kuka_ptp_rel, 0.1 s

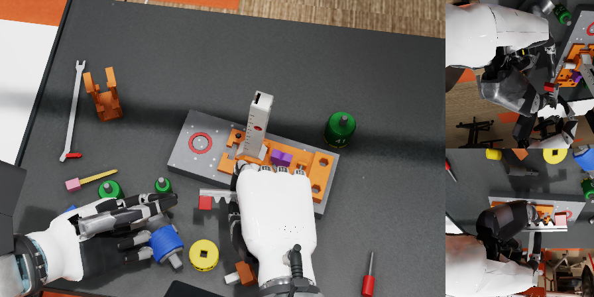R joints -26 -34 63 -37 -56 67 14, 309 -13 140, 39 38 -84, 89 6 45, 12, tips 10 89 181, 0 117 180, -11 82 116, -28 85 117, -46 87 119. L joints -9 18 25 -19 -97 82 41, 286 55 161, 45 -89 7, -43 -15 89, 32, tips 6 -79 184, -4 -128 181, -16 -84 118, -33 -83 117, -51 -87 118. Camera 93 -33 765, 40 6 -91, 14 -99 0

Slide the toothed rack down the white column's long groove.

R: GRIP(0.0)
L: PTP_REL {A1 0.07, A2 0.15, A3 -0.22, A4 0.05, A5 -0.17, A6 -0.28, A7 0.28}
L: GRIP(29.1)
